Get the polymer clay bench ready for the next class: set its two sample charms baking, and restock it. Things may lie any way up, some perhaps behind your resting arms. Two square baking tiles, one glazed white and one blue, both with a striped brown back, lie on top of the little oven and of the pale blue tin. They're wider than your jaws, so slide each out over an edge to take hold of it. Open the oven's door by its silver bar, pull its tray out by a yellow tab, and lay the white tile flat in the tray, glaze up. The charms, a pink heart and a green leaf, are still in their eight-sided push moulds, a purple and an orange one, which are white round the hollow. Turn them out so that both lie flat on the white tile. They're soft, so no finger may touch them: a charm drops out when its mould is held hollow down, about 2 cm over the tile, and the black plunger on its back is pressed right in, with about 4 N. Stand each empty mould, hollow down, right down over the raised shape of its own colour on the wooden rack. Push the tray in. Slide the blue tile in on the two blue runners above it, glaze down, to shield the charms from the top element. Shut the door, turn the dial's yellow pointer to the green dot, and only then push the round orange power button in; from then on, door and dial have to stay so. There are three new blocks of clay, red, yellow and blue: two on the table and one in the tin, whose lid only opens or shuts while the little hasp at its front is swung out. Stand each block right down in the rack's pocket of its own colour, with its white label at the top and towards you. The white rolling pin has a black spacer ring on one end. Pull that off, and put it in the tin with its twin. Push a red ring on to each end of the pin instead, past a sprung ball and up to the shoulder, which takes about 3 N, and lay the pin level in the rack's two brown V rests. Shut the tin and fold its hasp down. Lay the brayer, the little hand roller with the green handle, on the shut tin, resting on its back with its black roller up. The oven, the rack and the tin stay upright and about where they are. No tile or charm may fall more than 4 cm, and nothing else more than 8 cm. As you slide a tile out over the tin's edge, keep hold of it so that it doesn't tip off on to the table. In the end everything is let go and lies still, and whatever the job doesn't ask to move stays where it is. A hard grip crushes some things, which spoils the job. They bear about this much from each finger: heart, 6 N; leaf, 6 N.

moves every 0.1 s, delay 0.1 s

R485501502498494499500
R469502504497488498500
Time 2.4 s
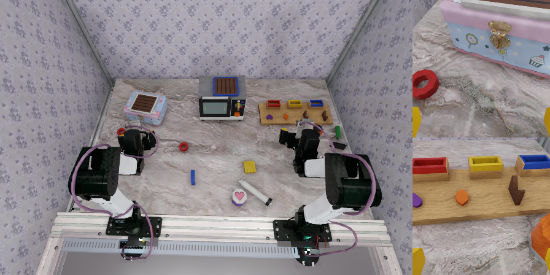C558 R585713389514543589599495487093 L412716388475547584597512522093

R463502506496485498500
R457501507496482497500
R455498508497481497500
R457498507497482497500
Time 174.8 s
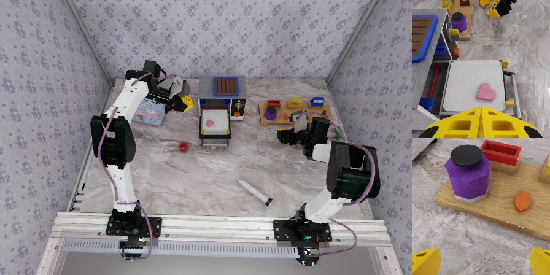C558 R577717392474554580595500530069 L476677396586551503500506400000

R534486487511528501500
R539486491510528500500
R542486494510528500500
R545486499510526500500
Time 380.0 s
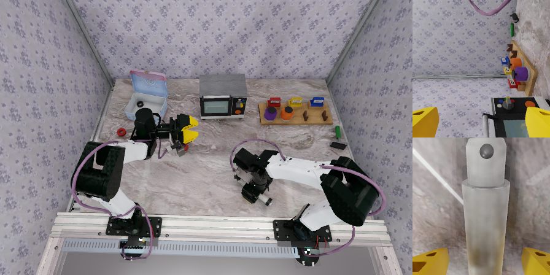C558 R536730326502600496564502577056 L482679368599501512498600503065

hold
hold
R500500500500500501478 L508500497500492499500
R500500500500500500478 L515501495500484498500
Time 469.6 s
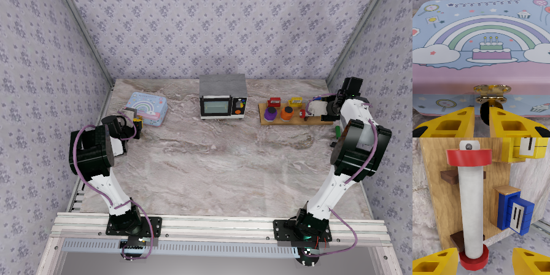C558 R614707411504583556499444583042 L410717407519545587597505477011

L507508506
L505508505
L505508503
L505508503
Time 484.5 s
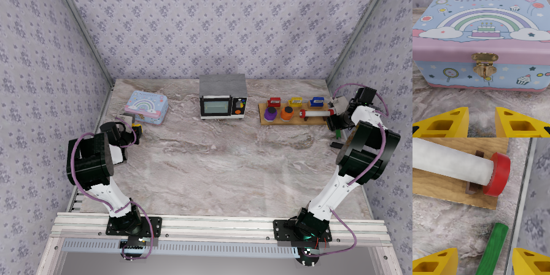C558 R630714398512589544597479515042 L409714399515543589598505482019

R512498485499526511500
R511498487498524510500
R510499488498521509500
R510500489498519508500
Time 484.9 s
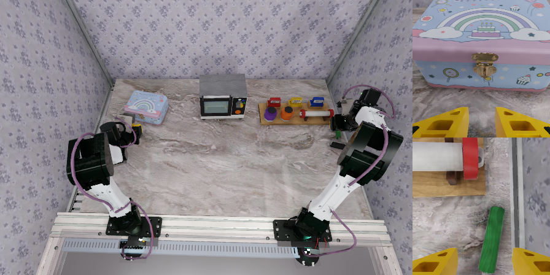C558 R633714395512590542599490493042 L409714399515543589598505482019

R509503488497519508500
R509505487497519509500
R507505489497514506500
R505504491497509504500
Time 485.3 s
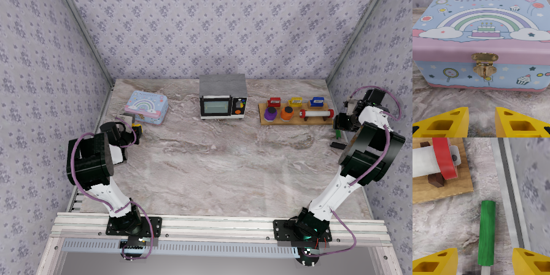C558 R635714393512591541597497477042 L409714399515543589598505482019

R502503493497505502500
R502503494497503502500
R502503494497503501500
R502503495497502501500
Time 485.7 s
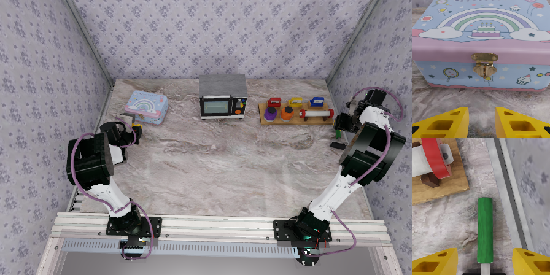C558 R635714392512591540597499474042 L409714399515543589598505482019

R502503495497502500500
R502502496
R501501497
hold
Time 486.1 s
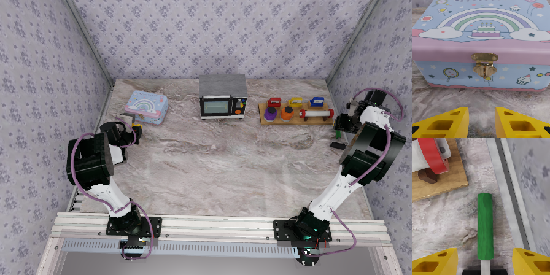C558 R635715391511592538596499473042 L409714399515543589598505482019

hold
hold
hold
R502511503498500501500
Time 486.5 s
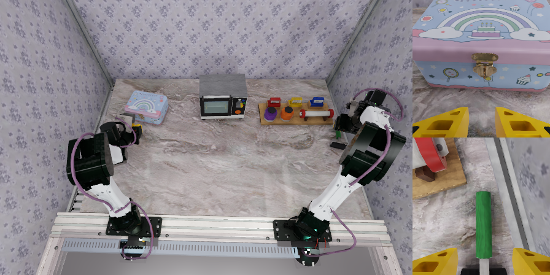C558 R635715391512592537596499473042 L409714399515543589598505482019

R503521505496500503500
R502522505496500503500
R500522503496500503500
R500517503497499502500
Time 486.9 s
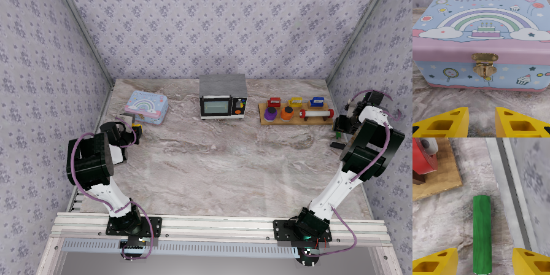C558 R636722392509594533596500472042 L409714399515543589598505482019

R501514506
R500513506498499502500
R499509504
R499507504
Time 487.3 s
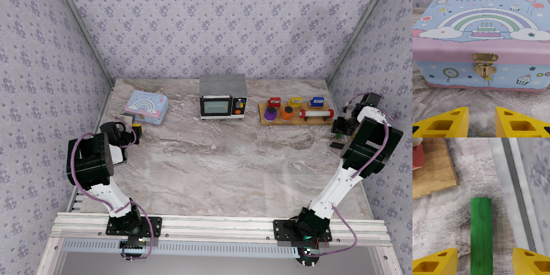C558 R637726394508595531596501472042 L409714399515543589598505482019

R498507503
R497509504499499501500
R498510505
R498509506
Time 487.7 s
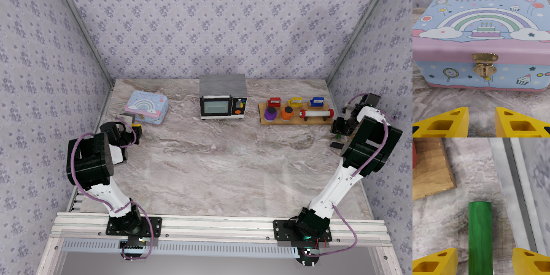C558 R637728394507595530596501472042 L409714399515543589598505482019

R498506504
R498503504
R499501505
R498501505
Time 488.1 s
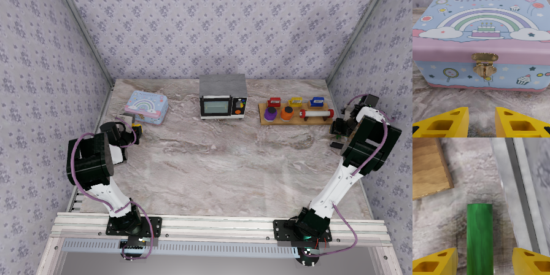C558 R637729394507595530596502472042 L409714399515543589598505482019

R498501505
R499500504
R500500503
R500500503
R500500502
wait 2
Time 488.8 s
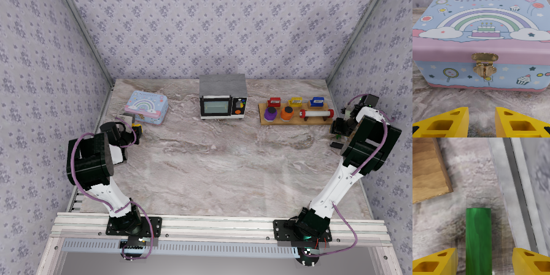C558 R637729395508595531596501472042 L409714399515543589598505482019

hold
hold
R499501500499499501482 L514496495499501494507
R499501500499499501482 L527493490498501489507
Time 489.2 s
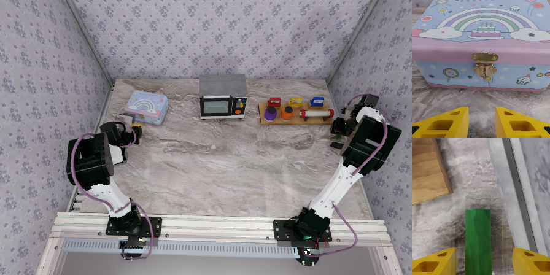C558 R637729395508595531596501472034 L409714399515543589598504482022

R499501500499499500491 L538491485497501484500
R499499499499499500483 L544497480494501481507
R499498499499499500483 L543502478491499479507
R499498499499499500490 L538504478490498479500
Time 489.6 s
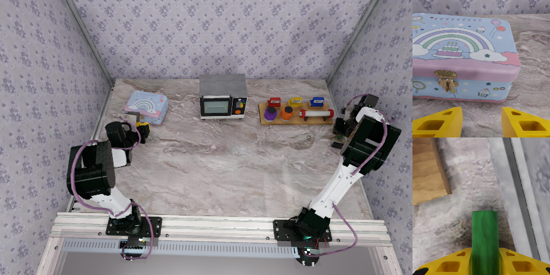C558 R638730395507595530596501472018 L423707395525538589597490477032

R499498499499499500491 L537503478490497479507
R498499498499499500491 L536503479490496479507
R498500498 L535504479490496480500
R498491498501500499490 L534503480490496480507
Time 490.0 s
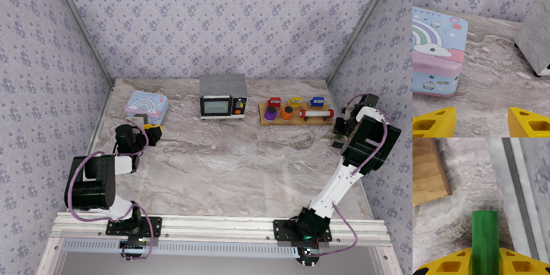C558 R638729395507595530596501472018 L437704389535537586592471474039

R499482499503500498490 L533503480489495480507
R499474499505500497490 L532503481489495481500
R492466498506499500490 L532503481490495481507
R484459498508499502490 L531504482489494481507
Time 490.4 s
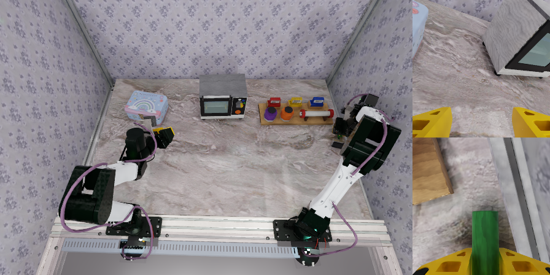C558 R637727395508595531596501473018 L452701382545534583583451475050

R478456496508499503490 L529504482490494481500
R466463495507498509490 L529499484491494481508
R456472493505497515490 L529498484492494481507
R451479490504497519490 L529496486493493481500
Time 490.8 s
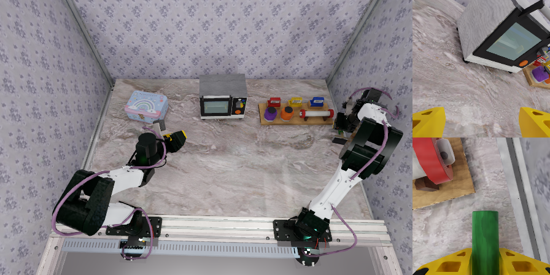C558 R630718395501593536597508477018 L465700376552532579573435479058

R448481488503498521490 L529494487494493481507
R447479488503498522490 L529491488495493480507
R447476490504498521490 L527488490496492480500
R446475490504498522490 L528488490496492480507
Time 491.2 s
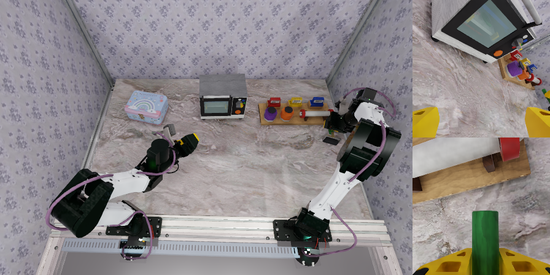C558 R618716394486592536595522480018 L476698370557529577562423483065

R445476489504498522490 L529488491496492480507
R447476489504498522490 L530489493496493481500
R447476489503498523490 L531486495496492480507
R446475489503498523490 L533480497497492478507
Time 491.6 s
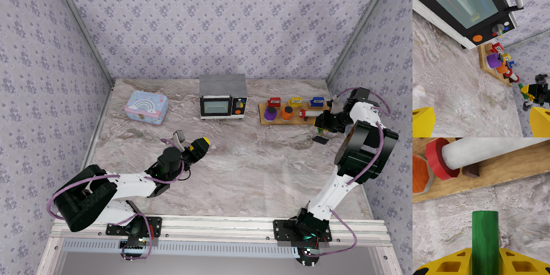C558 R602712393467587538590541484018 L489696362562524575547412489076

R447476489503498523490 L534478497498492478500
R446475487503498523490 L534479496498492478508
R446474488503498524490 L534480495498493478507
R448473488503499523490 L533481494497493478500
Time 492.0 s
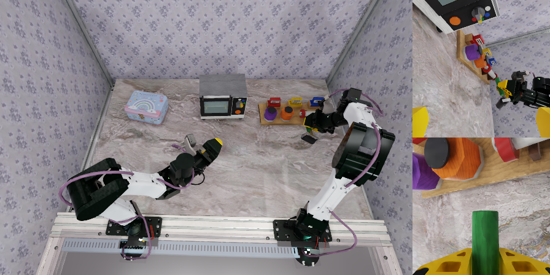C558 R589709392453580537583555487018 L501693358564516575533406493084

R448473489504499524490 L533481494497493477507
R448472490504498524490 L534482493497493477507
R450472492505498523490 L533484493497494478500
R451470495506498523490 L520488498497494484500
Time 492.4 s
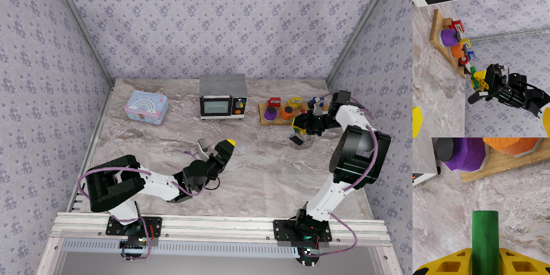C558 R575706389438570534571569488018 L514688353566507575514401497091

R450469494507498524490 L507492503498494490500
R453469495507498523490 L499497506499494494500
R453468495507498524490 L499500505499495497500
R452467496507498524490 L500501504500496498500
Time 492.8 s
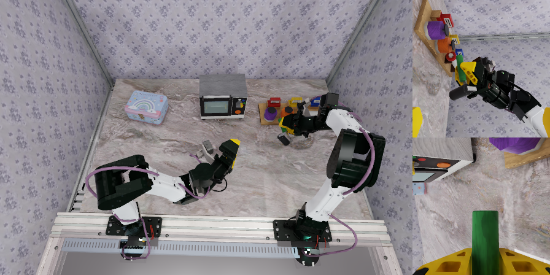C558 R559702387424556534557582491018 L515686353564503577506400498091

R454467495507498524490 L501502504500497498500
R454466495507497524490 L502503503
R455464496508497525490 L501503501
R457464496508496524490
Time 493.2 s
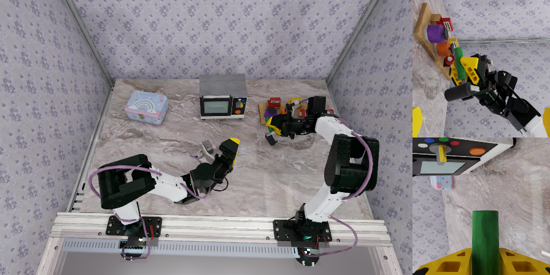C558 R544699386415541533540591492018 L516687354562502578505400499091

R456462495509496524490
R457460496509496524490
R460459495510496523490
R473460496510496518490
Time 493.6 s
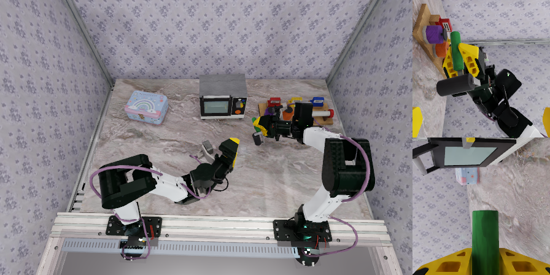C558 R531695385408524532523597493018 L516686354562502578504400498091

R479463496510496516490
R482470495509496514490
R481478492507496512490
R482484491505496511490
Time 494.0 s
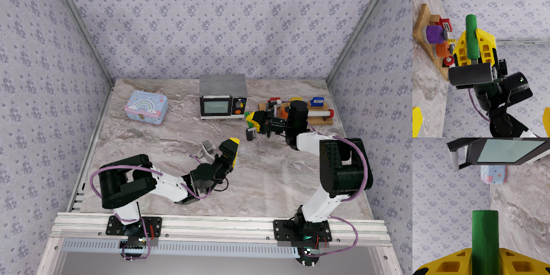C558 R524688385406512532512599499018 L516686354562502578504400498091

R487486492504497509490
R490487493504498508490
R492489493504498507490
R492491493504499506490
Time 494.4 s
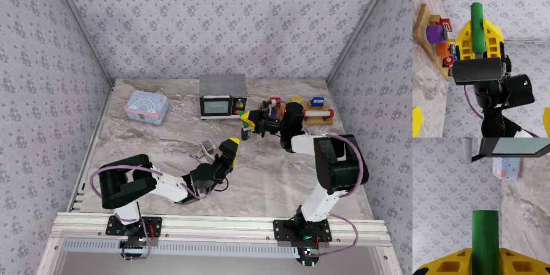C558 R520686385405505529506600500018 L516686354562502578504400498091

R492493493504499506490
R494493494504500505490
R497494495503500504490
R500495496503501503490
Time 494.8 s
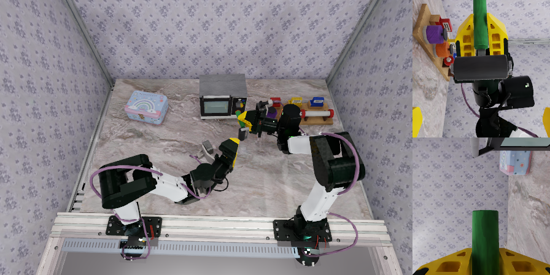C558 R518685384404502527502600501018 L516686354562502578505400499091

R502496496503501503490
R502497496503501502490
R502498496503501502490
R501498497
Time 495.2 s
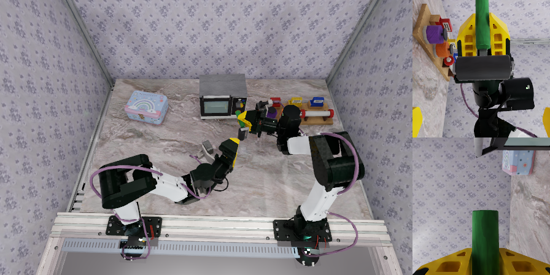C558 R518685383404501528501600501018 L516686354562502578505400499091

R501496498503500501490
R501497499
hold
hold
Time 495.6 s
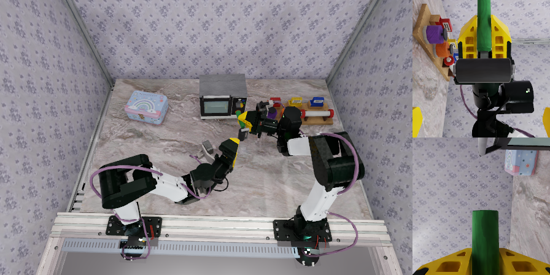C558 R518684383404499528500600504018 L516686354562502578505400499091

hold
hold
L505501509500498500500
L510502518500497500500
L513501525500495499500
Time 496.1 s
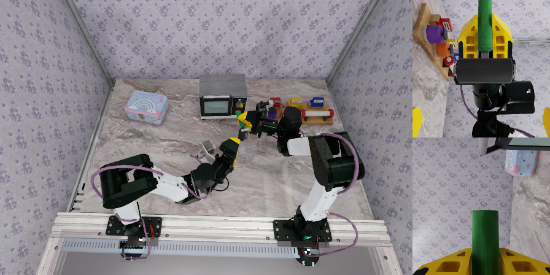C558 R518684383404499528500600504018 L518687355562502578505400499091

L510500525500495499500
L504499522500495499500
L502500519500496500500
L502501517500496500500
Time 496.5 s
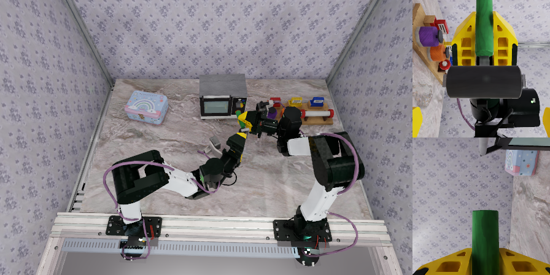C558 R518684383404499528500600504018 L522686360560500580503400498091

L501501516500496500500
L500502515500497500500
L498502512
L498501513
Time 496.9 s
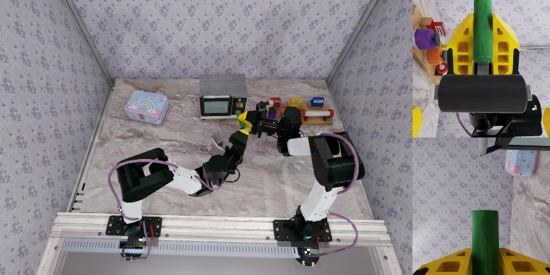C558 R518684383404499528500600504018 L524686363558499581502400498091

L499499513500497500500
L500498514500497499500
L499500512500497500500
L497502509
